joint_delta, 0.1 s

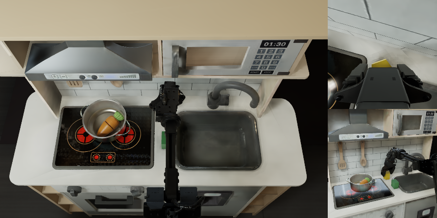R joints -3 25 -20 5 65 -17, 452 -13 34, 34 7 -94, 21 -98 0, 49. Camera 0 2 869, 46 -1 -89, -6 -100 -2

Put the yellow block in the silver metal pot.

R501504506498490504460
